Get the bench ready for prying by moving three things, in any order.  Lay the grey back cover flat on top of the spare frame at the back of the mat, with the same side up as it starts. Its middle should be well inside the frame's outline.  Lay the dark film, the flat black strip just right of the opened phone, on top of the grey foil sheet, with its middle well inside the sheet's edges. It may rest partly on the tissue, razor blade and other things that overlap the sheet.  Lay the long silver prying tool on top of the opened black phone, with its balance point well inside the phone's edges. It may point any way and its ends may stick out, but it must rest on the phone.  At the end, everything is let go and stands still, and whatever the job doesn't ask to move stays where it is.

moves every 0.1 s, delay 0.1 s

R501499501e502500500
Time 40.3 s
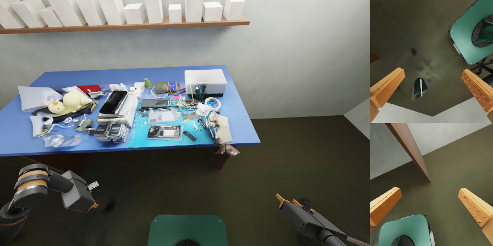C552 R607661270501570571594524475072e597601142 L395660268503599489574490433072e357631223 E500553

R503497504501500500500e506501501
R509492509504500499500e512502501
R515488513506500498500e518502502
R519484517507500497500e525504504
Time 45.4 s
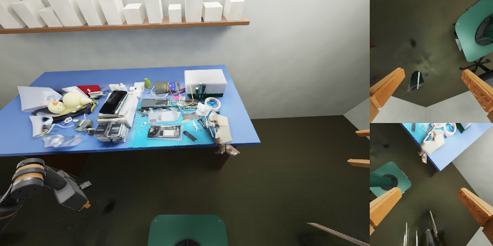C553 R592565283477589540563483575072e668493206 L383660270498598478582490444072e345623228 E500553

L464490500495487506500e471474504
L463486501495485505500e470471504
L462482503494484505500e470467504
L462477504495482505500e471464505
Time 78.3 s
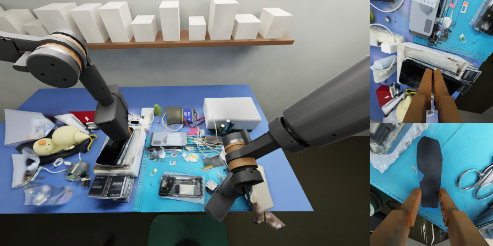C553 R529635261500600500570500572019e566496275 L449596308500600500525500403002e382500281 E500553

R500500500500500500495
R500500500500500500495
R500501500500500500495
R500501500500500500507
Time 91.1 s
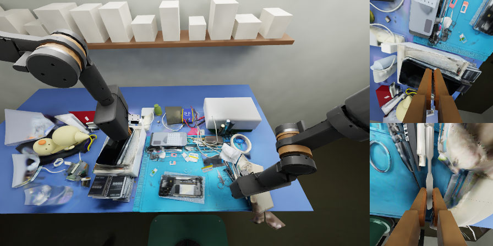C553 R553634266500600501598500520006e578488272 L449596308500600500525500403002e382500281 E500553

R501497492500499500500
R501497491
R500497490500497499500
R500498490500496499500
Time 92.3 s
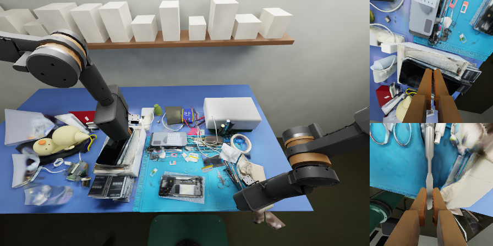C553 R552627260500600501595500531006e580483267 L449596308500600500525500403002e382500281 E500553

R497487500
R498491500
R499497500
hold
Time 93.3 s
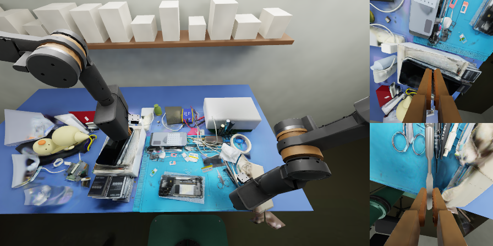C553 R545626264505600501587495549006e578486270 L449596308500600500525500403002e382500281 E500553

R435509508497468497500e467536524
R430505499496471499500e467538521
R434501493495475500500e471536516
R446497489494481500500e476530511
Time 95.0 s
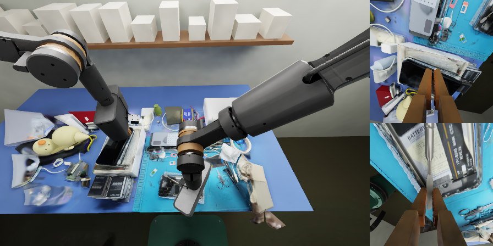C553 R509631263508600496549499587006e559508280 L449596308500600500525500403002e382500281 E500553

R500502500500500500517
R500500500500500500517
R500500500500500500509
hold
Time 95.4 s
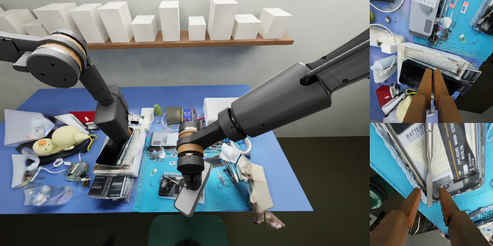C553 R509631263508600496549499587022e559508280 L449596308500600500525500403002e382500281 E500553

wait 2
R499496500
R500492500
R500489500
R500487500
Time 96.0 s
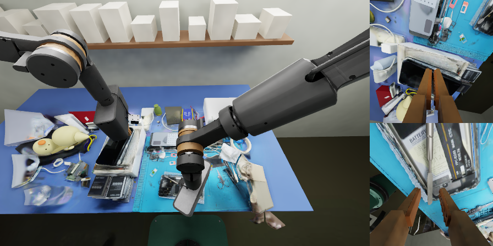C553 R509628263508600496549499587022e560506280 L449596308500600500525500403002e382500281 E500553

R499486500
R499486500
R500487500
R500493500
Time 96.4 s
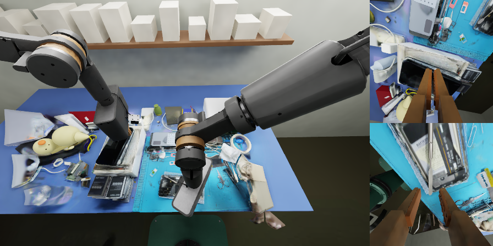C553 R508622263508600496549499587022e562503279 L449596308500600500525500403002e382500281 E500553

hold
hold
hold
R508495503500501500500e509495501
R529482509501505501500e531481501
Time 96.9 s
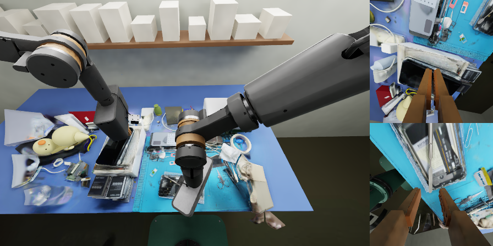C553 R510621264508600496549499587022e568499279 L449596308500600500525500403002e382500281 E500553

R550467511502508502500e557466497
R561457505503509503500e573459489
R559456495503509505500e577461480
R547463489502507505500e567469476
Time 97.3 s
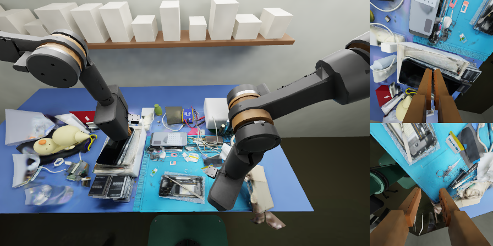C553 R534605264504600499559499580022e589488275 L449596308500600500525500403002e382500281 E500553

R528477491502504504500e543482482
R510491497501502502500e517494492
R502498499
hold
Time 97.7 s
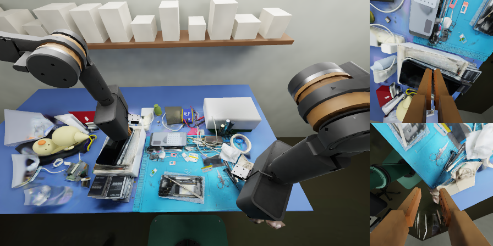C553 R541599262500600501563499578022e603481270 L449596308500600500525500403002e382500281 E500553

hold
hold
hold
hold
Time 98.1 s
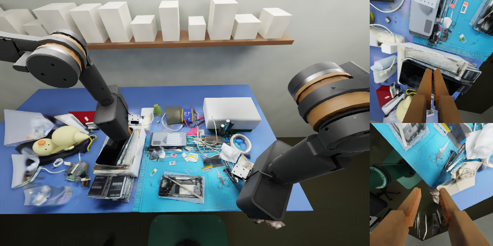C553 R541599262500600501563499578022e603481270 L449596308500600500525500403002e382500281 E500553

hold
hold
hold
hold
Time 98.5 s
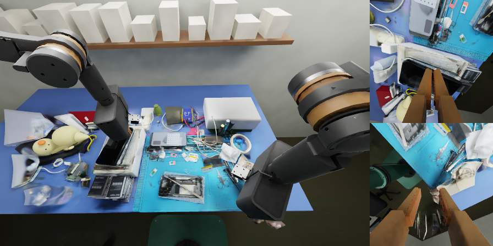C553 R541599262500600501563499578022e603481270 L449596308500600500525500403002e382500281 E500553

hold
hold
hold
hold
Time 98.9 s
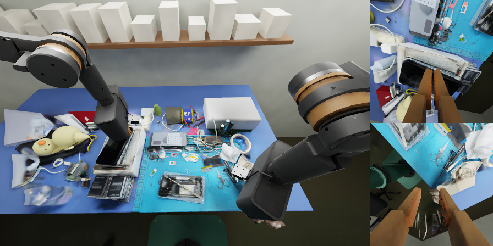C553 R541599262500600501563499578022e603481270 L449596308500600500525500403002e382500281 E500553

done
